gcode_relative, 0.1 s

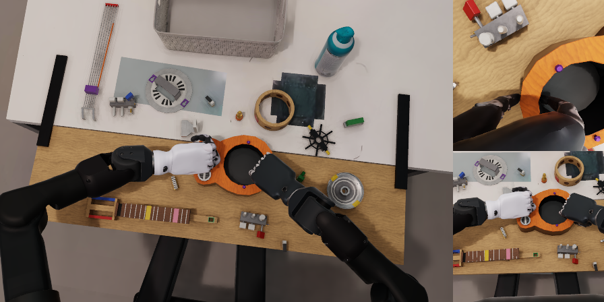R 437 -113 40, 0 1 -100, 50 87 0, 23, tips -16 95 167, -16 143 177, -33 104 137, -39 104 115, -53 104 115. L 496 46 60, 47 -11 -87, -23 -97 0, 30, tips 42 107 148, 42 164 146, 50 116 106, 63 116 91, 86 113 82. Camera 297 -33 1038, 20 3 -98, 14 -99 0

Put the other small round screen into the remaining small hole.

T1 G91 G1 X-0.4 Y0.2 Z0.0 A0.0 B0.0 C0.0 S0.0
T2 G91 G1 X1.0 Y-0.8 Z1.2 A0.1 B-0.5 C2.9 S0.0
